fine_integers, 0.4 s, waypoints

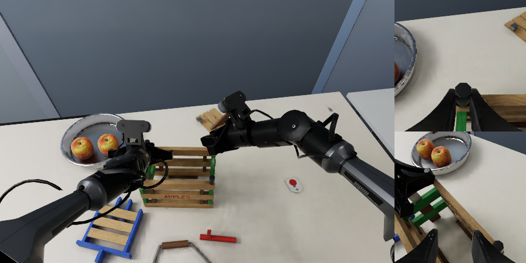R 405 -64 240, 44 67 -59, 67 -69 -28, 30. L 452 104 164, 78 -11 -61, -14 -99 1, 14. Camera 0 7 746, 65 -7 -76, -10 -99 0
40455,-6391,24005,-22726,-7489,-9415,2996,45215,10397,16410,27530,-1873,13543,1394

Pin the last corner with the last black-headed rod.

40453,-6395,24010,-22732,-7492,-9425,3046,45118,10679,16169,27634,-1834,13526,1190
